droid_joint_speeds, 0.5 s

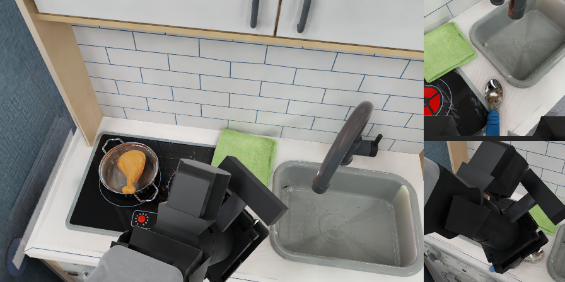R joints -13 82 35 -8 15 24, 289 -94 98, 48 -38 -79, -65 -76 -3, 34. Camera 95 -108 679, 55 8 -83, 15 -99 0

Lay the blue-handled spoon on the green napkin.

[-0.01, 0.19, 0.09, 0.00, 0.00, 0.01, 0.53]
